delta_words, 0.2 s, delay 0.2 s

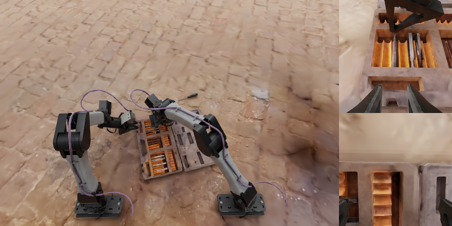R -36 883 544, 1 93 37, 96 -10 24, 90. L -189 875 507, 81 56 19, 24 -1 -97, 25. Camera 933, 0 83 56, 100 0 0

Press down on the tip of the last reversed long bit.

R right 1 down 16 near 2 tipnear 1 tipright 1 L right 14 down 9 away 5 tipaway 0 open 1
